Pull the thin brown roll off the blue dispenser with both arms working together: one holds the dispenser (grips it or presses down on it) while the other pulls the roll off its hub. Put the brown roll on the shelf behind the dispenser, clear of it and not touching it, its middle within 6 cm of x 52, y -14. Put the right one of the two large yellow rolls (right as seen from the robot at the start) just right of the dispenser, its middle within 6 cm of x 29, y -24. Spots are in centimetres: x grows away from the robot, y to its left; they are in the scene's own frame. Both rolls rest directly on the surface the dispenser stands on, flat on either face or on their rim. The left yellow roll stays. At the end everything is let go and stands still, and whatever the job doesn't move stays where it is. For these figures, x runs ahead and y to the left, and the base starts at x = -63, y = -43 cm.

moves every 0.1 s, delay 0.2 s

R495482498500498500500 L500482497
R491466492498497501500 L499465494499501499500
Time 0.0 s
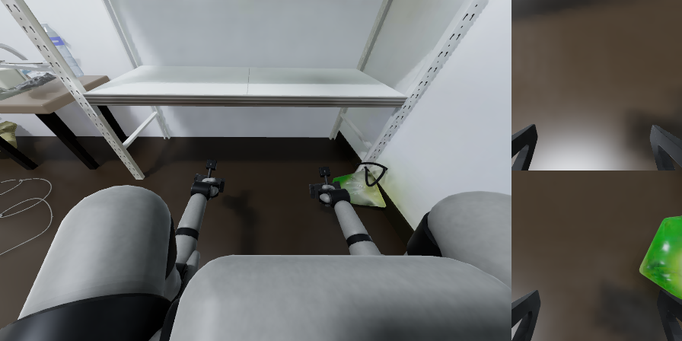C543 R585657386515567573598479499089e572602270 L445652389489566575598519498089e453601271

R488456493499496501500 L499456494
R488459492498495501500 L496458492498501499500
R487462490497495501500 L497458492
R488461490498496501500e506499498 L497459493499502499500
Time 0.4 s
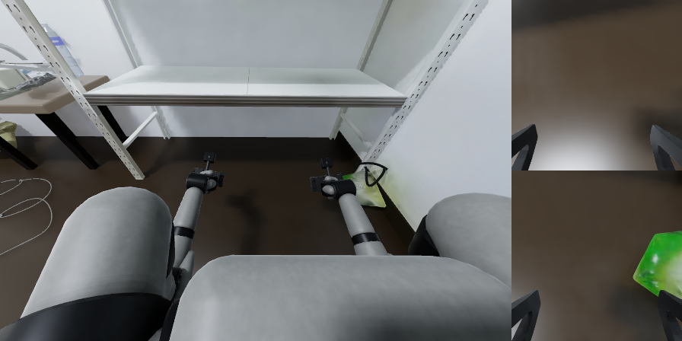C543 R581642385512567573598480502089e575602267 L446638387491567574598518496089e451600269

R487460491498495501500e505498501 L498458493
R489459492498496501500 L497456494499501499500
R491459493498496500500 L499454495499502499500
R490454495499496501500 L498453495
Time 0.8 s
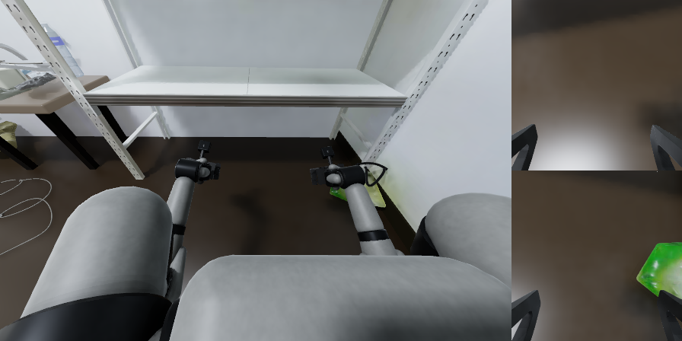C543 R575625381506570572598482509089e577601267 L446622383494569572599516494089e447599269

R491454494499496501500 L498454494499501499500
R490455494499496501500 L499455494
R490456494499496500500 L499453495500502499500
R490455494499496500500 L499453495
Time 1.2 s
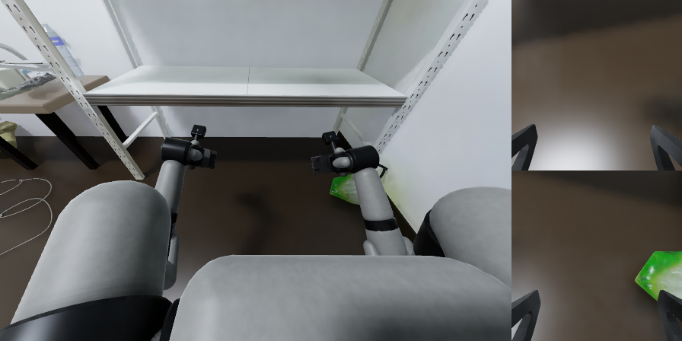C543 R570607379501571570598484515089e580597273 L445604380496570571599514492089e443595273

R492454494499497500500 L498454495499502500500
R495453494500495500500e521462508 L494453495
R501468496498499498500 L493471496
R499469496499498499500 L494468496499500500500
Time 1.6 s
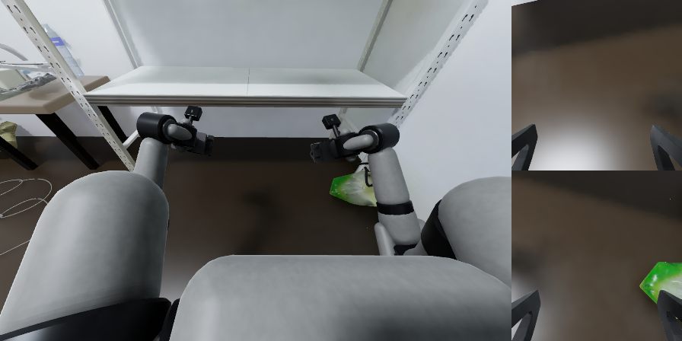C543 R563591376493571570597487523089e585591279 L447588378500571571599512488089e437588278

R497478495497500500500 L496477497
R495472494499497500500 L497470496
R496480494497500499500 L499480496
R492471494498496501500 L500469495499501499500
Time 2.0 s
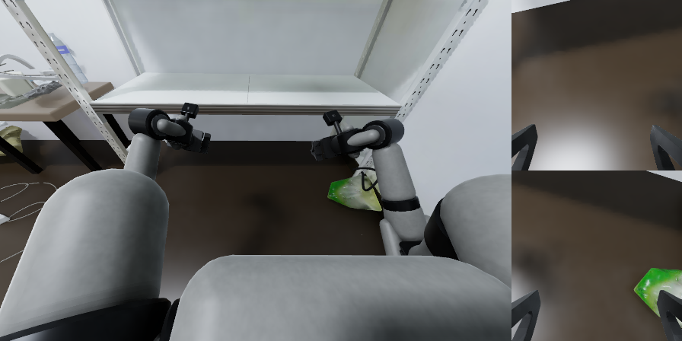C543 R563589376493570571596486524089e587589280 L445586377499571571598513488089e434586278

R494480494496499500500 L500478496
R495472494499498500500 L499468495499501499500
R496479494497500499500 L499477496
R493471494499497500500 L499468495
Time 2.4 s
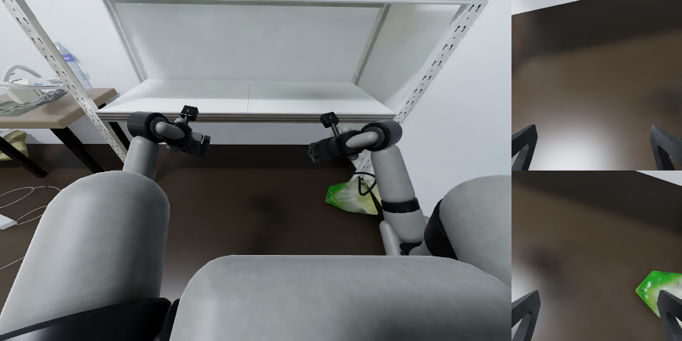C543 R560590375489571570595487527089e587589279 L445588375501572570598512487089e433586277

R496480494496500499500 L499478496
R494472494498497500500 L500468495499501499500
R495479494497500499500 L500478495
R495472494499497500500 L499469495499501499500
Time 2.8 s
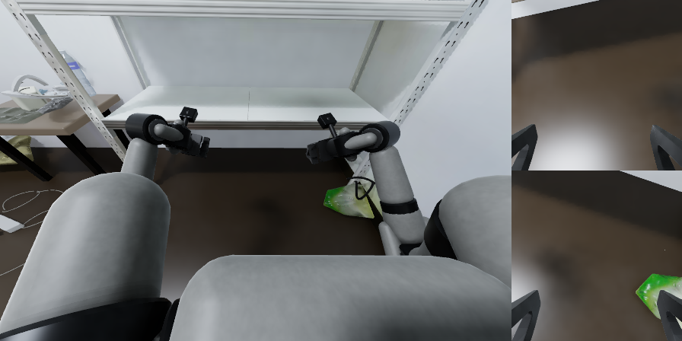C543 R558591374487571569595488530089e587590279 L445589374502572569598511486089e433586275

R496480494496500500500 L498478496
R492471493498497501500 L499468495
R494478494497499499500 L499478496
R494472494499497500500 L499468496499501499500
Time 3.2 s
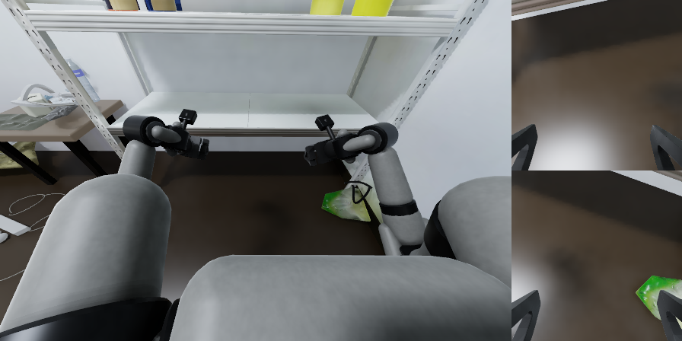C543 R555592372485572568594489533089e587590278 L444590373503573569598510485089e432587274

R496479494497500499500 L500478496
R493471494498497500500 L499469495
R495480494496499500500 L499477496
R495472494498497500500 L499468495499501499500
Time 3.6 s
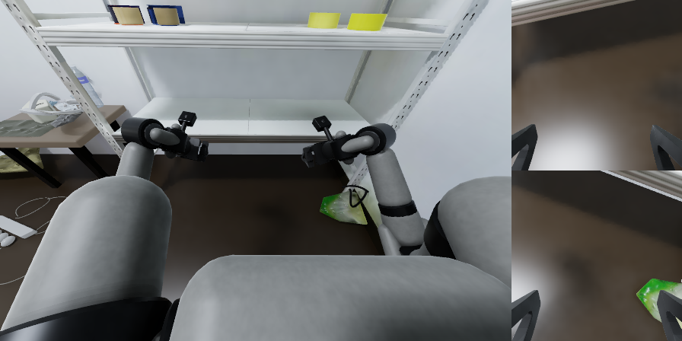C543 R553592371482572567593490535089e587590278 L444591371504573568598509484089e431587272

R496478494497500499500 L500478495
R495472494499498500500 L500468495
R495479495497500499500 L500477496
R493471494499497500500 L499468495499501499500
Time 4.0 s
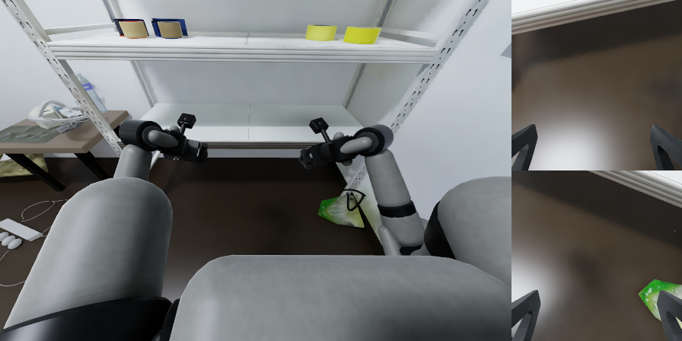C543 R550593370480573565592491538089e587590278 L444592370506574567598508483089e431587271

R495478494497499499500 L499478495
R494471494498497500500 L499468495
R495479495497500499500 L500476497
R495472494499498500500 L499469495499501500500
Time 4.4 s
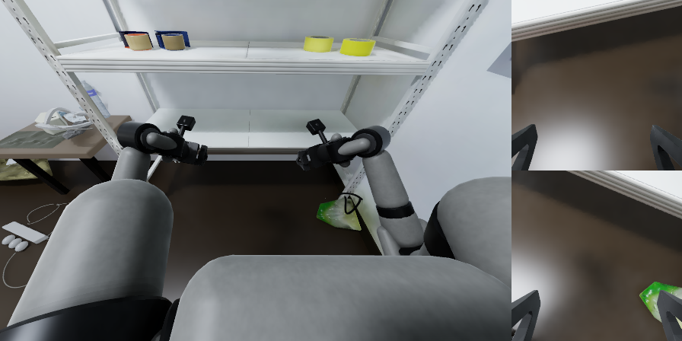C543 R547594369478573564591492541089e587590278 L444593368507574566598507482089e430587270

R496479494497499499500 L499479495
R493470494499497500500 L499469495499501499500
R495478495497499499500 L499477496
R494472494498497500500 L499468495499501499500
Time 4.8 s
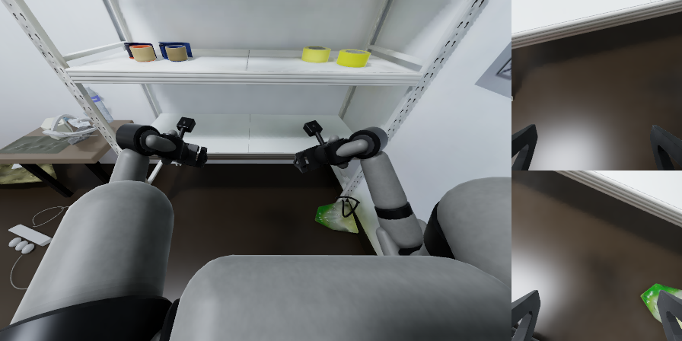C543 R545595367476574563590493543089e587590278 L444594367508575566598506481089e429587268

R496478495497499499500 L500478495
R495472495499498500500 L500468495
R496479494498500499500 L499478496
R494472494498497500500 L499468496499501500500
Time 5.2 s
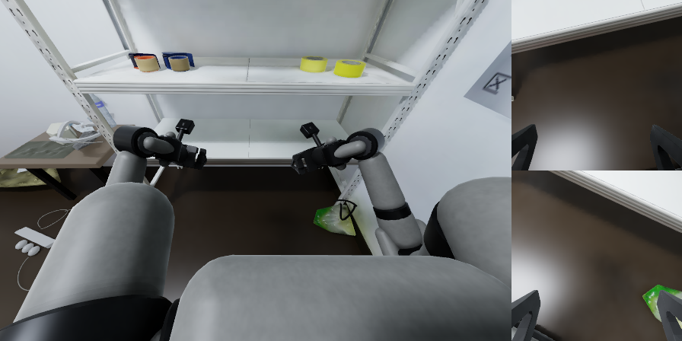C543 R542596366473575561589494546089e587591277 L444595365509575565598505480089e429587267

R495479494497499500500 L499478495
R494471494497499500500 L499468495499501499500
R492461494500495501500 L500459493
R493470493497498499500 L500468495
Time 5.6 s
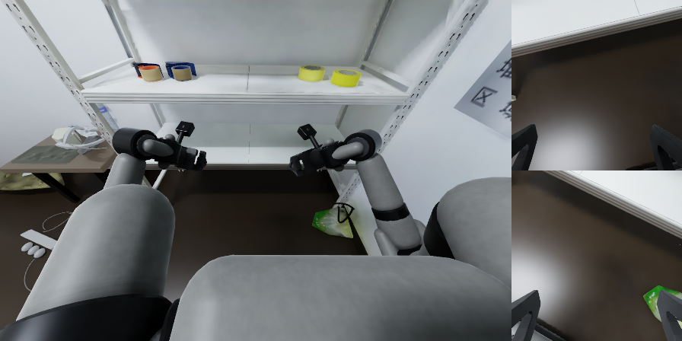C543 R540597365471575559588495548089e586591277 L444596364510576564598504479089e428587265

R495467495499497500500 L500467496500501499500
R495478494497500498500 L499475497
R495472495499498499500 L499469495
R496478494497500499500 L499479495
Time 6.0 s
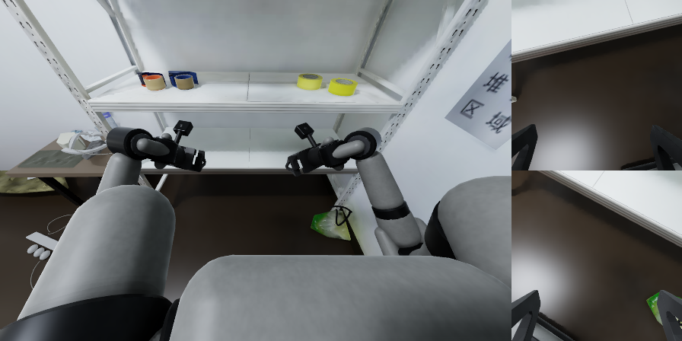C543 R536595363467575558585497552089e587590278 L444595362512576564597503478089e427587264

R494470494498497500500 L499468495499501499500
R496478495497500498500 L500477496
R494472494498497500500 L499468496
R496478495497500499500 L499477496
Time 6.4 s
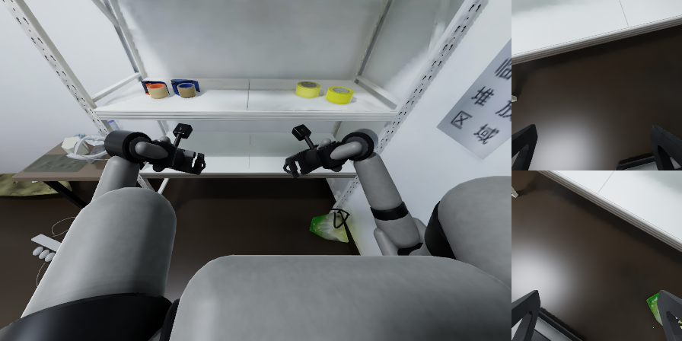C543 R534596362466575556584498554089e586590278 L444596361514577563597502477089e426587262

R495471495499498500500 L499469495499501500500
R495478495497500499500 L500479495
R493471494498497500500 L499468495499501500500
R495477494498499499500 L500476496
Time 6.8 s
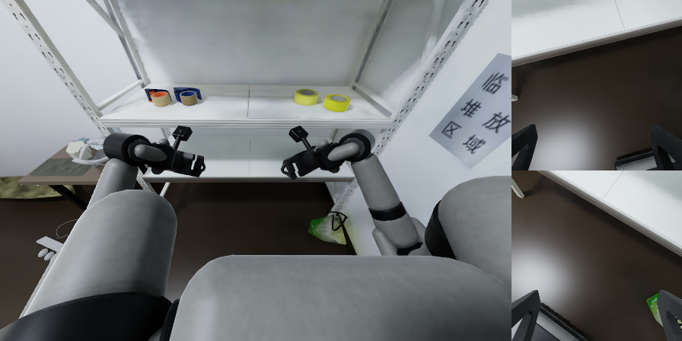C543 R532597361464576555583498556089e586590278 L444598359515577562597501476089e426587261

R495471495499498500500 L499468495499501499500
R496478495497500499500 L499478495
R498489496 L499486498
R499496497 L500495498e495486495
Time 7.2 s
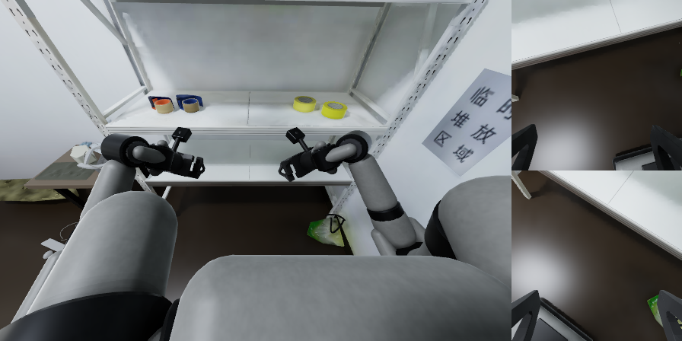C543 R529597359463576553581499558089e586591278 L443598358516578561597500475089e425587259

R501502497 L500499498
R501505498
R501505498 L500502499
R501503498
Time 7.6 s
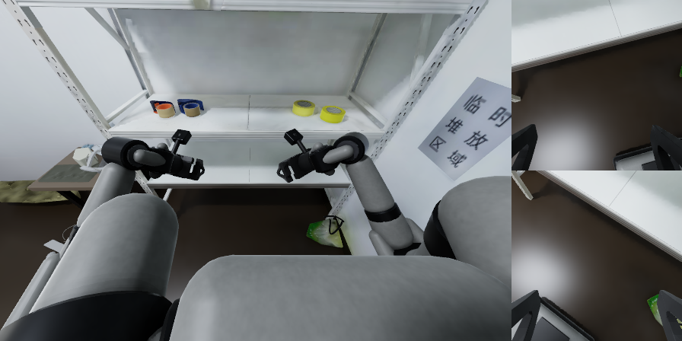C543 R529599359463577553581499558089e585591278 L443600358516577561597500475089e424586258

hold
hold
hold
hold
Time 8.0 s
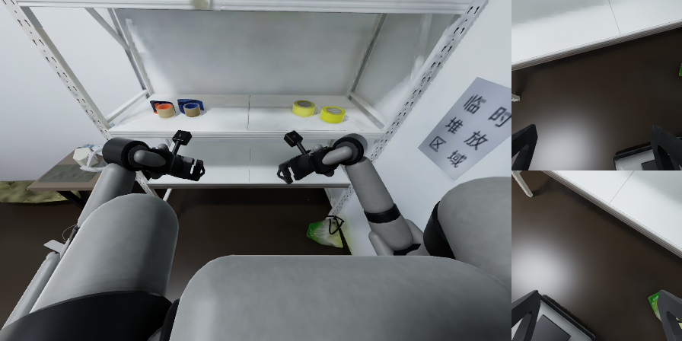C543 R529600359464577552582500558089e584591278 L443601358516578561597500474089e423585258

R491495499501499501500 L500494501499503499500
R481491499502498502500 L499488503498507498500
R470487498503497503500 L498481506498510497500
R467484499504497503500 L496474509499511497500
R475484499503498503500 L495477506499507498500e475455502
R476485500503498503500 L495477506500507498500e477454503
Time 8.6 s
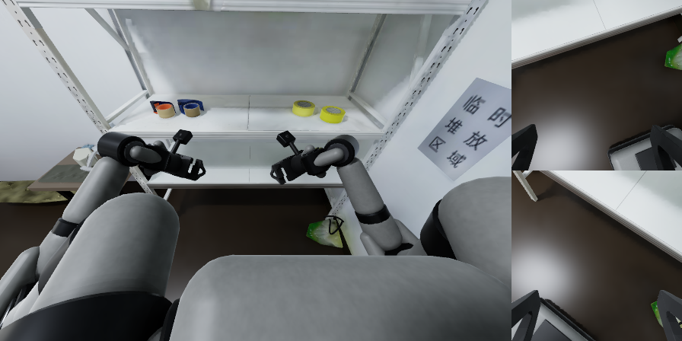C543 R521599358461575553580500560089e580593279 L445600358526579555593494464089e417578258

R470484499504498503500 L494478506498510498500
R468483498503497503500 L493478507498510498500
R470483499503498503500 L495476508500509499500
R468482499504497503500 L497478505498510498500
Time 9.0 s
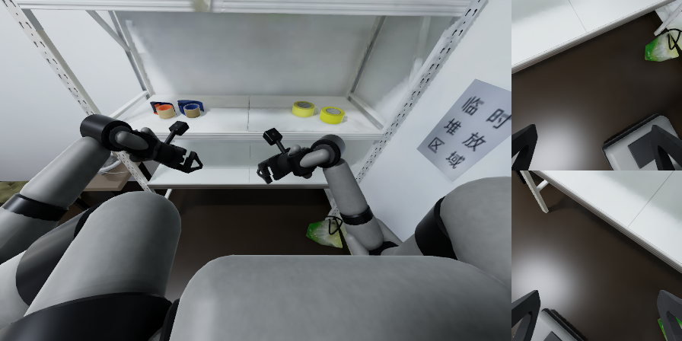C543 R509595357456571555577500563089e572595280 L444593360538579548587488452089e409562259

R469484499503497504500 L497480506498508498500
R471485501503498504500 L495481507500506500500
R468482501504498504500 L498484505500506499500
R468483500504497504500 L497486504500505499500
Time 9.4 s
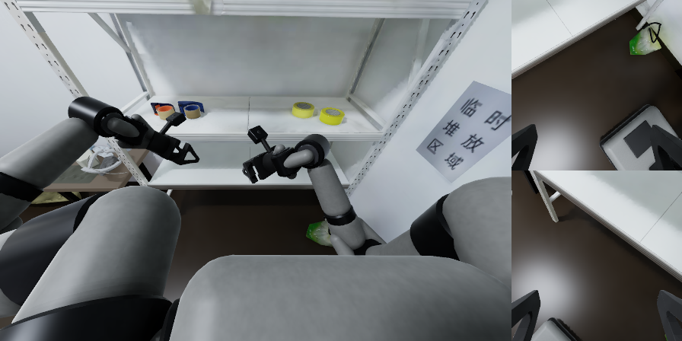C543 R497592355451568555575500566089e564596282 L443588362547578541579483442089e406550261

R473483502504498504500 L497489504
R478486502504498503500e481500503 L498493503
R479487500503498503500e482500502 L499497501
R482489499501498503500 L499497501
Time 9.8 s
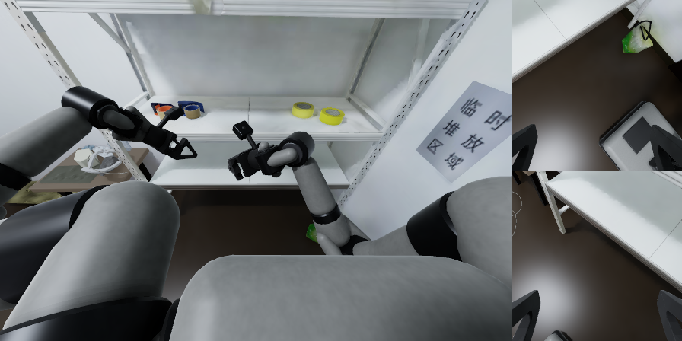C543 R486587355447563557573499569089e557596284 L443585363550578538576481437089e405545263

R488494498 L499496501
R491495500501499501500 L499495502
R491493500 L499497501
R491494500502499501500e490501499 L499497501
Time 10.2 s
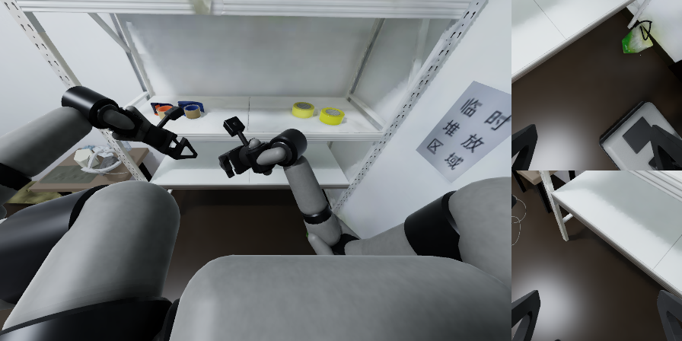C543 R480584355445561557572500570089e552595284 L443585363550578538576482437089e405545263

R492493501e490502498 L499497501
R491495498500498502500
R491494498 L500498500
R493494499
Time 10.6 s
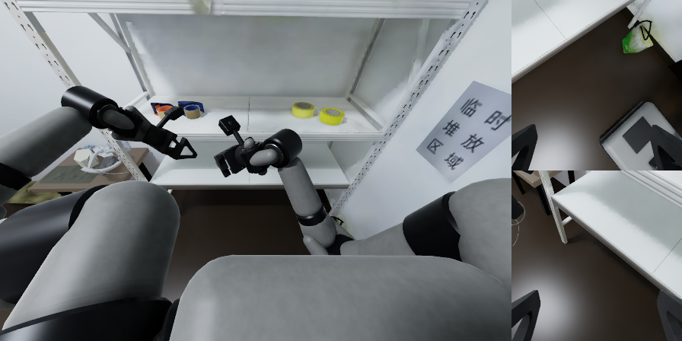C543 R477583355445559558571498570089e549595284 L443585363550578538576482437089e405544263

R495496500
R498498500
hold
R499498500
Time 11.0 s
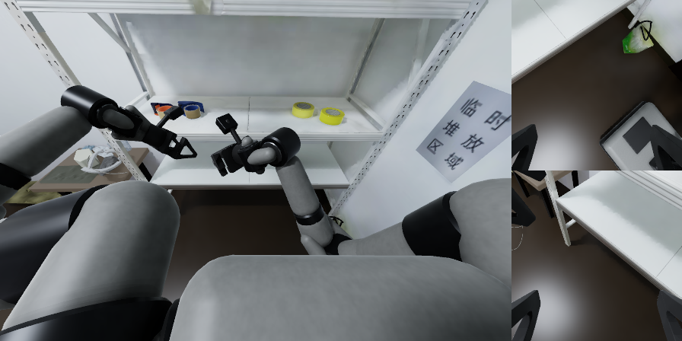C543 R475582355443559558571499571089e548595284 L443585363550578538576482437089e405544263

R499498500
R499498500
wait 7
B505502500
B509504500
B513506500
B516508500
B517509500
B517509500
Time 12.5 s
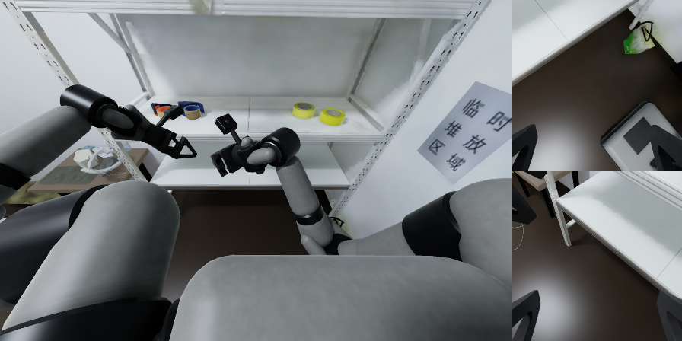C543 R475582355443559557570499571089e548595284 L442584363550578538576482437089e405544263

B517509500
B517508500
B517508500
B517508500
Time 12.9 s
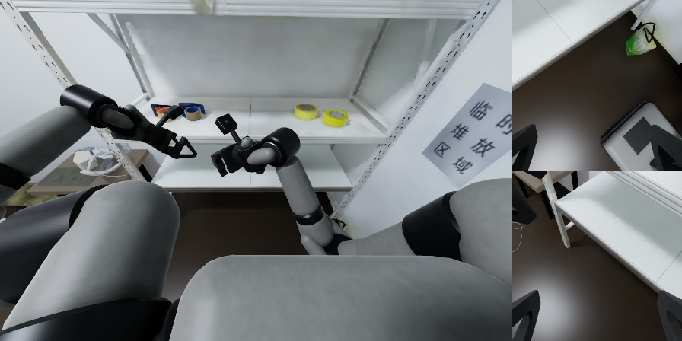C543 R475582355443559557570499571089e548595284 L442584363550578538576482437089e405544263

B517509500
B517509500
B517509500
B517509500
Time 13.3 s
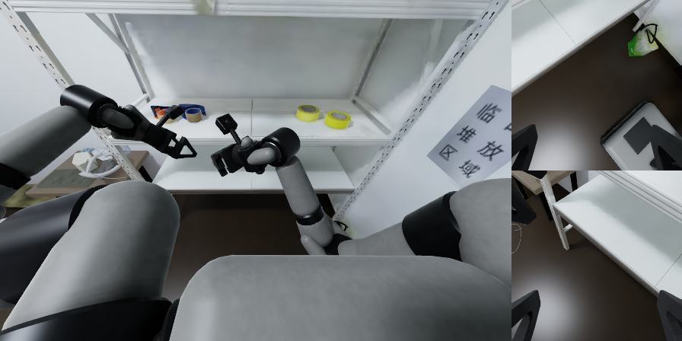C543 R475582355443559557570499571089e548595284 L442584363550578538576482437089e405544263

B517509500
B517509500
B517508500
B517508500
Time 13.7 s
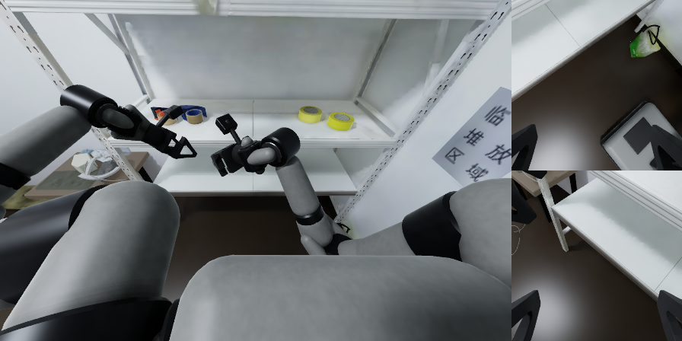C543 R475582355443559557570499571089e548595284 L442584363550578538576482437089e405544263

B517508500
B516509500
B516509500
B517509500
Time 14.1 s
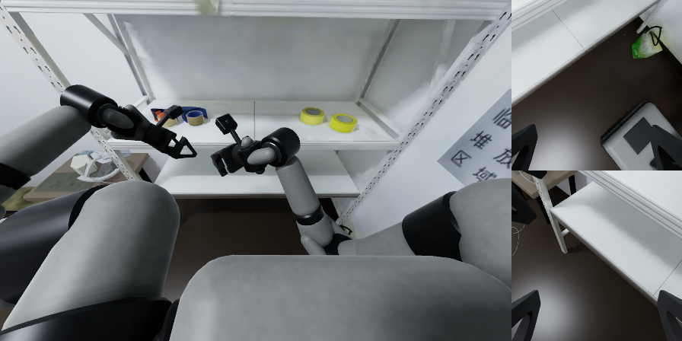C543 R475582355443559557570499571089e548595284 L442584363550578538576482437089e405544263

B517509500
B517509500
B517509500
B517508500
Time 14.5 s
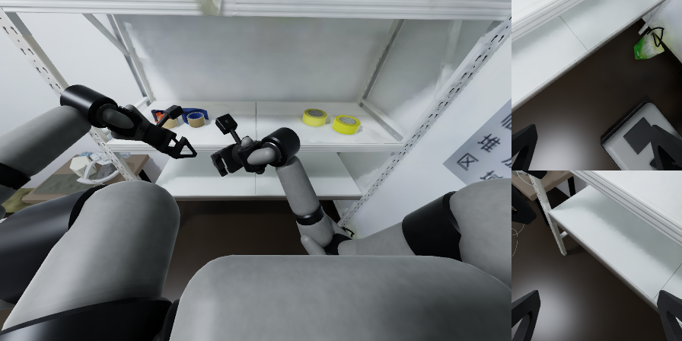C543 R475582355443559557570499571089e548595284 L442584363550578538576482437089e405544263

B517508500
B517508500
B517509500
B517509500
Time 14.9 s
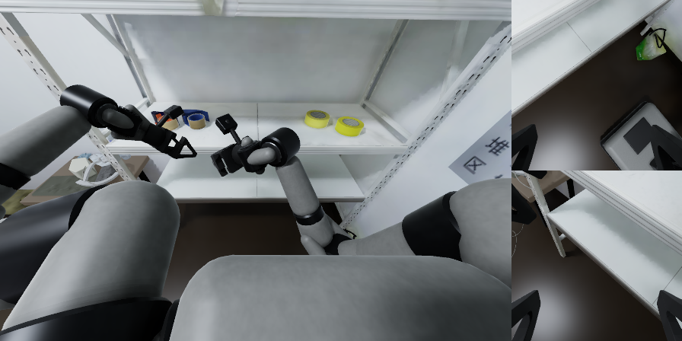C543 R475582355443559557570499571089e548595284 L442584363550578538576482437089e405544263

B517509500
B517509500
B517509500
B517509500
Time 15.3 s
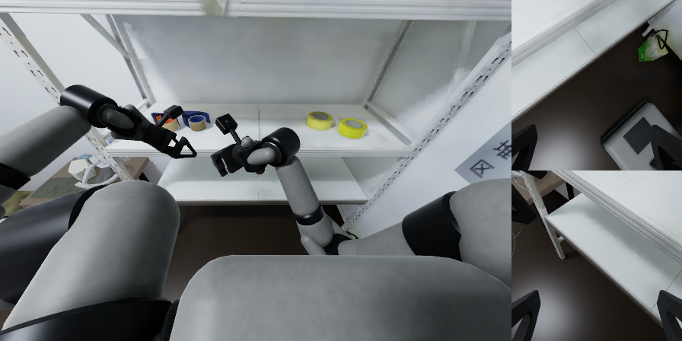C543 R475582355443559557570499571089e548595284 L442584363550578538576482437089e405544263

B517508500
B517508500
B517508500
B517509500
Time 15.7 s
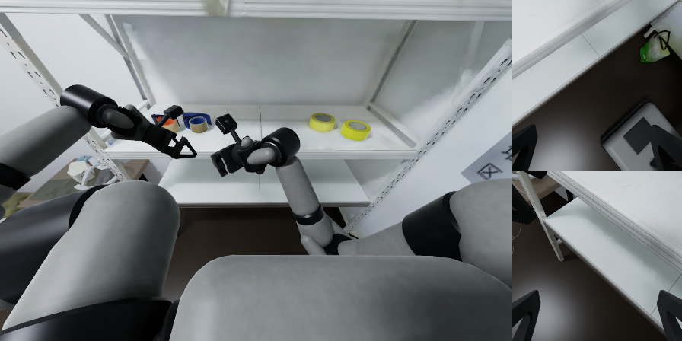C543 R475582355443559557570499571089e548595284 L442584363550578538576482437089e405544263

B517509500
B517509500
B517509500
B516509500
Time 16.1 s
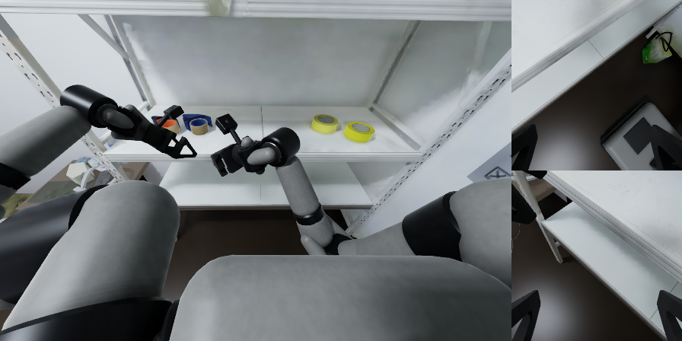C543 R475582355443559557570499571089e548595284 L442584363550578538576482437089e405544263

B516509500
B516508500
B517508500
B517508500
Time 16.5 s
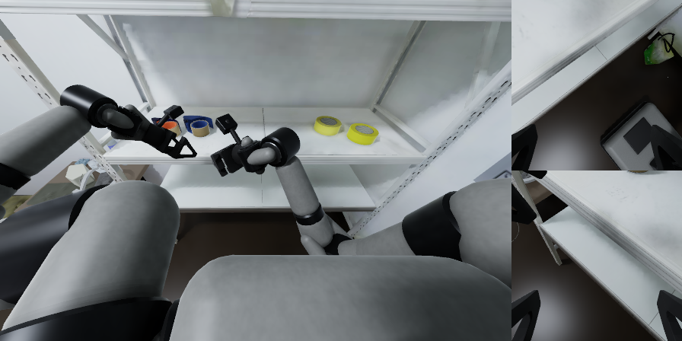C543 R475582355443559557570499571089e548595284 L442584363550578538576482437089e405544263

B517509500
B517509500
B517509500
B517509501
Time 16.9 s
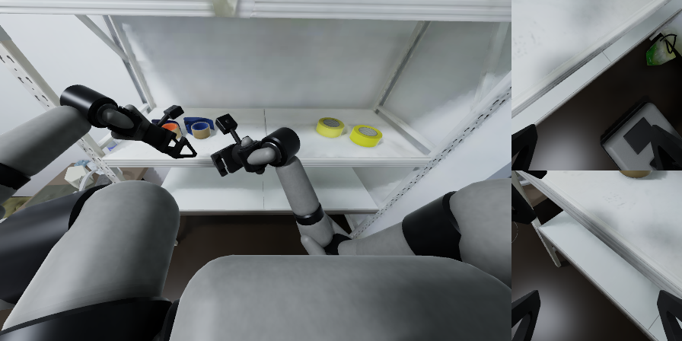C543 R475582355443559557570499571089e548595284 L442584363550578538576482437089e405544263

B517509500
B517508500
B517508500
B517508500
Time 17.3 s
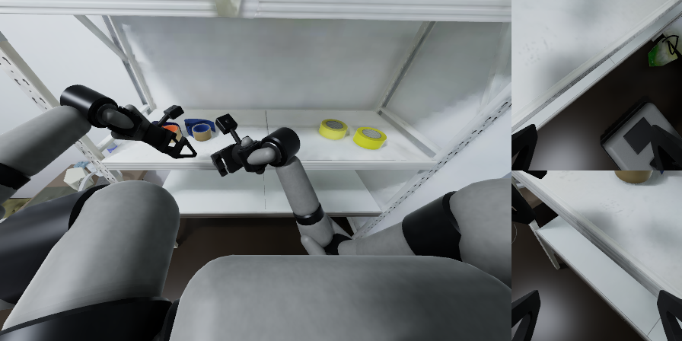C543 R475582355443559557570499571089e548595284 L442584363550578538576482437089e405544263

B517509500
B517509500
B517509500
B517509500
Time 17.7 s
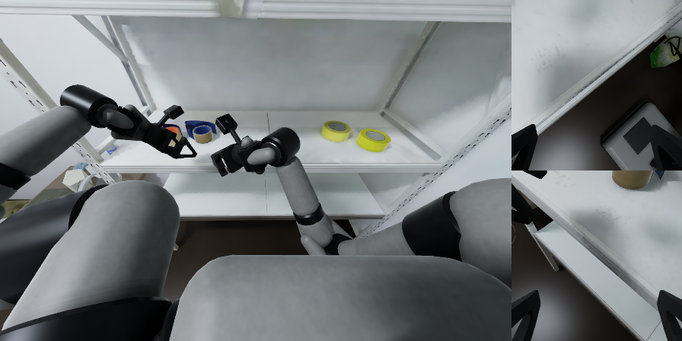C543 R475582355443559557570499571089e548595284 L442584363550578538576482437089e405544263

B517509500
B517509500
B517508500
B517508500
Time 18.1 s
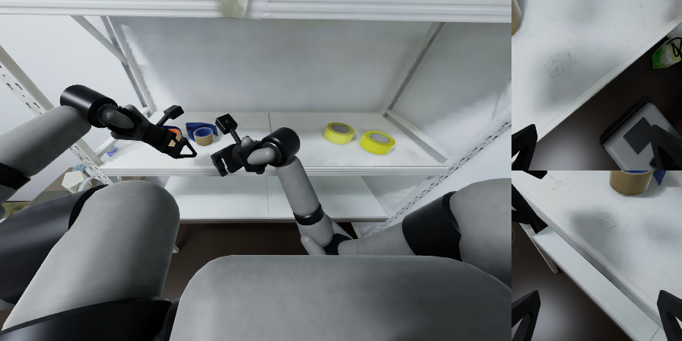C543 R475582355443559557570499571089e548595284 L442584363550578538576482437089e405544263

B517508500
B517509500
B517509500
B517509500
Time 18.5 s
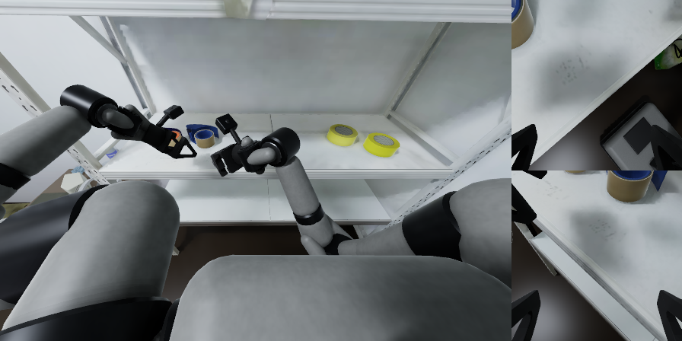C543 R475582355443559557570499571089e548595284 L442584363550578538576482437089e405544263

B517509500
B517509500
B516509500
B516508500
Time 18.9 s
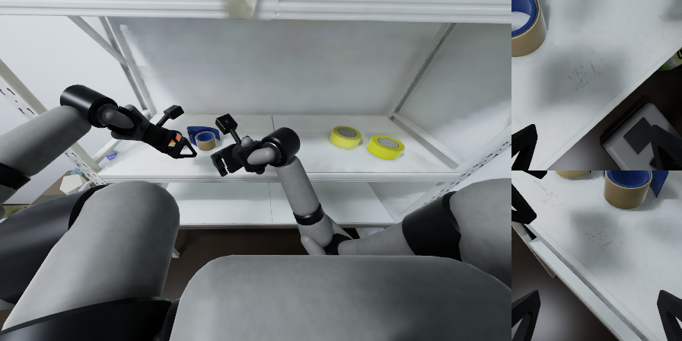C543 R475582355443559557570499571089e548595284 L442584363550578538576482437089e405544263

B517508500
B517508500
B517509500
B517509500
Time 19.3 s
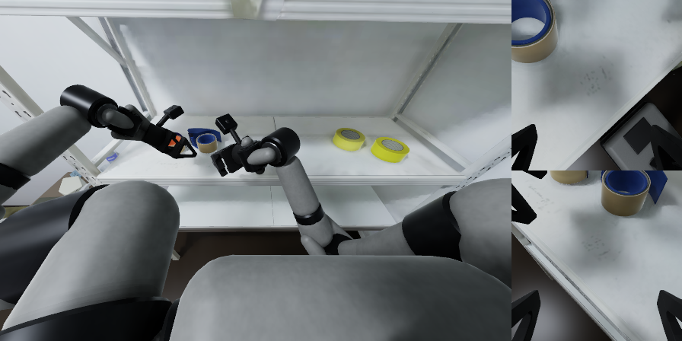C543 R475582355443559557570499571089e548595284 L442584363550578538576482437089e405544263

B517509500
B517509500
B517509500
B517509500
